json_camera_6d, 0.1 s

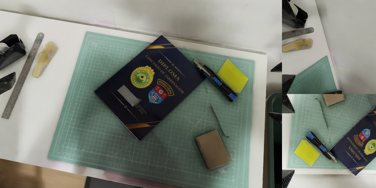R 343 -11 668, -37 -5 93, 6 -100 -3, 108. L -380 -87 687, 44 -47 76, 84 52 -16, 108. Camera 783, 0 -30 -95
{"right": {"position": [0.343, -0.011, 0.668], "rotation": [-0.929, -0.045, -0.368, 0.060, -0.998, -0.030], "gripper": 0.108}, "left": {"position": [-0.380, -0.087, 0.687], "rotation": [0.322, -0.711, -0.625, 0.837, 0.522, -0.162], "gripper": 0.108}}

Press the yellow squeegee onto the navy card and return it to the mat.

{"right": {"position": [0.343, -0.019, 0.681], "rotation": [-0.933, 0.165, -0.319, -0.175, -0.984, 0.003], "gripper": 0.108}, "left": {"position": [-0.380, -0.087, 0.687], "rotation": [0.322, -0.711, -0.625, 0.837, 0.522, -0.162], "gripper": 0.108}}
